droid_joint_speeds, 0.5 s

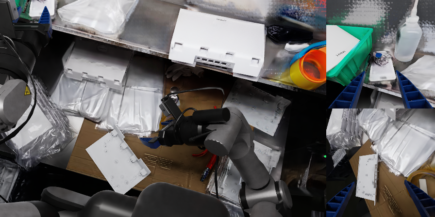R joints -43 -22 26 -115 -68 91 -73, 291 88 165, -4 69 -72, 74 -47 -49, 102. L joints -16 164 -36 -129 -16 21 -82, 459 451 455, 91 26 -32, 27 -96 0, 62. Camera 135 14 1062, 26 7 -96, 27 -96 0

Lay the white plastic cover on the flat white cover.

[-0.46, -0.07, 0.74, 0.15, -0.30, 0.07, 0.49, 0.00, 0.00, 0.00, 0.00, 0.00, 0.00, 0.00, 0.00, 0.40]
